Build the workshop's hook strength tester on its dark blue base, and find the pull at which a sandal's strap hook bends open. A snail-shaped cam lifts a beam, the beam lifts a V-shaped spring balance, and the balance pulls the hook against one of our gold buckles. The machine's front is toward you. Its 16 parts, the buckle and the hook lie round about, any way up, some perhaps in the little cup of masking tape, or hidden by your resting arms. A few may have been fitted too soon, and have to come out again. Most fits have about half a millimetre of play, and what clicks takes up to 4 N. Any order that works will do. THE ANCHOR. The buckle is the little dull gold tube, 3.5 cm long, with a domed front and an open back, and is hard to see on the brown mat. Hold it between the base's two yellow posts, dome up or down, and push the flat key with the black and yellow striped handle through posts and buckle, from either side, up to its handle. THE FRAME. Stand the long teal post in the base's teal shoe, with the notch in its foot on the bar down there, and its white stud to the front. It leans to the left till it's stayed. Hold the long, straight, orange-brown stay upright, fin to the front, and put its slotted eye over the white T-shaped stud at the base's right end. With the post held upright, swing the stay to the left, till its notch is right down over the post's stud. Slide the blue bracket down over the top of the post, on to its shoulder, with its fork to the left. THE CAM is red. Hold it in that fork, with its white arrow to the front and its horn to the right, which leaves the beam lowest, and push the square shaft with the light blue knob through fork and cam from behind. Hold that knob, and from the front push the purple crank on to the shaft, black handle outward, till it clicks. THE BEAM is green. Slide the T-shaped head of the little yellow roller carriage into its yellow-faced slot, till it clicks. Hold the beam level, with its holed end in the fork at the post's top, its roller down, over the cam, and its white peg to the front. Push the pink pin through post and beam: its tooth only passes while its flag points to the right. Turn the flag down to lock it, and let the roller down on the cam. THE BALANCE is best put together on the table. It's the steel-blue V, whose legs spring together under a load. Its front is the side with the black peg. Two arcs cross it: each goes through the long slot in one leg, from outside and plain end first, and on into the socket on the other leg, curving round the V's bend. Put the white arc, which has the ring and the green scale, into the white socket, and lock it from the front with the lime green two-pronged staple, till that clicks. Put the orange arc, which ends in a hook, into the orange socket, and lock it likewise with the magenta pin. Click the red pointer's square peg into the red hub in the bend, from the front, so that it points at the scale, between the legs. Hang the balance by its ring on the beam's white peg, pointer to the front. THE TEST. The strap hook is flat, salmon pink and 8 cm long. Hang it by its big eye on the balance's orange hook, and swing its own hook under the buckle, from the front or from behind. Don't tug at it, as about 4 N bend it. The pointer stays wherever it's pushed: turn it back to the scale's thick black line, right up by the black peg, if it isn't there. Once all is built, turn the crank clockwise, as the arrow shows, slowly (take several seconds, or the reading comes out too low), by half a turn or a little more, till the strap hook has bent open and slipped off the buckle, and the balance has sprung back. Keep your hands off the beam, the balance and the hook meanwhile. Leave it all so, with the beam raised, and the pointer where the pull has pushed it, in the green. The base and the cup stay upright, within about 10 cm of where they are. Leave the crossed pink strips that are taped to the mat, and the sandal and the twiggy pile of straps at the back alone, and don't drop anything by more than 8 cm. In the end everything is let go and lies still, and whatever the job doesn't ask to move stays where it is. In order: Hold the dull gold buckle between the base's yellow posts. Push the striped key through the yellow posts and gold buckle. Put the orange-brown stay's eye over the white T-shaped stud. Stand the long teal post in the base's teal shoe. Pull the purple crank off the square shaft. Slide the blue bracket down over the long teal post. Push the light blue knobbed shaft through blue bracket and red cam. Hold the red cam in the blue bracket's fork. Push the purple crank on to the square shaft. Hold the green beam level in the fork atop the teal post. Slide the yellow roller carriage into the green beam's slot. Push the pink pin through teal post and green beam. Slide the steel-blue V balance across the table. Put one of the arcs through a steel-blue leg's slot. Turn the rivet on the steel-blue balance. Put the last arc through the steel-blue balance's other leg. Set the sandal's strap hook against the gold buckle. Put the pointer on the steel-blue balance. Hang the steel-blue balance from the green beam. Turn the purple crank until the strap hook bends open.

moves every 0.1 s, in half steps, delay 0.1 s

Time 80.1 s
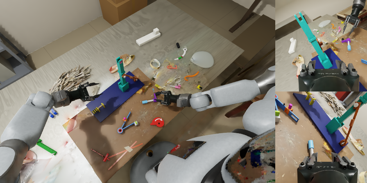C564 R529721350429559538497444583040e657624328 L449686348571550550535536414060e419596239

R537556483495480482500 L439526480499508528500
R531546492495484485500 L448518485500506522500
R516522501497494493500e505504492 L447520483500506522500e495506485
R505506503e505506492 L439524477499508528500e493508481
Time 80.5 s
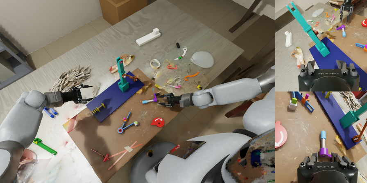C564 R535730347431567527482448584040e658622327 L438691343564562545523540412064e419595237

R503502499 L448516485500504522500
R503504499 L451518487500506522500
L440524483500510526500
L448520485500506522500
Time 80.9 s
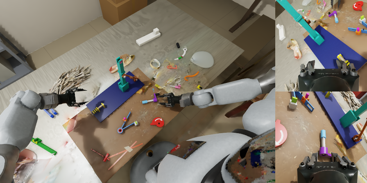C564 R536730347431567527482448584040e658623326 L427695339554573542511543410064e418596235

L447520487499506523500e497508491
L440526483497508527500e497510491
L451520487499506521500
L448522488500506522500
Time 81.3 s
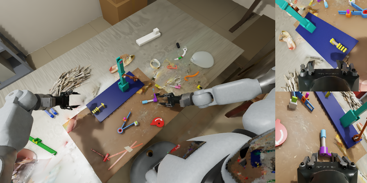C564 R536731347431567527482448584040e658623326 L416700336543582538498543410064e418596234

L438526486500508526500
L445524486500506522500
L444522488500506522500
L438526486500508526500
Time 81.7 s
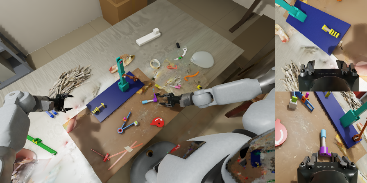C564 R536731347431567527482448584040e658623326 L405705333531588536486542410064e418595233

L444524488499508523500
L444524488498508522500
L437528488498508525500
L445526489499506523500
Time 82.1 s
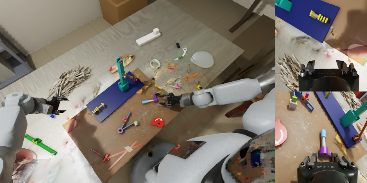C564 R536731347431567527482448584040e658623326 L393710330517592534473538411064e418596234

L445528486499506523500
L440530485500508526500
L451528487499506521500
L451528492499508523500
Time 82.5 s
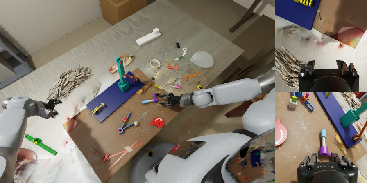C564 R536731347431567527482448584040e658623326 L381716328502594533462532413064e418596234

L440532497499510531500
L459526497499506521500
L460528503498508522500e509502530
L441530510498510532500e513506539
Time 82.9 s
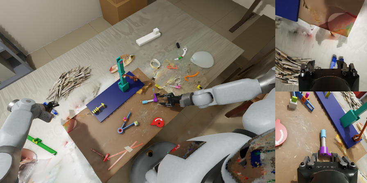C564 R536731347431567527482448584040e658623326 L371721327488594533452524416064e418598236

L462520504499508521500
L467520503498506518500
L455520507499506523500
L464526508499508521500
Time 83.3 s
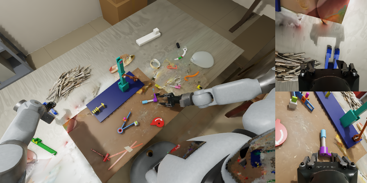C564 R536731347431567527482448584040e658623326 L362725329474590534444514418064e420600241

L477516502500504512500
L479510503500502512500e509502523
L477510506500504512500e512502526
L480510506500504512500
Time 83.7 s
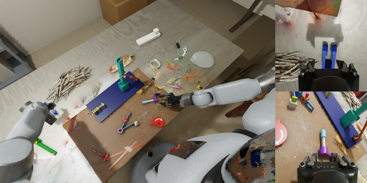C564 R536731347431567527482448584040e658623326 L358729330467588534440508421064e421602245

L477506502500502512500
L486508500499502509500
L491506503498502506500
L489506502498502506500
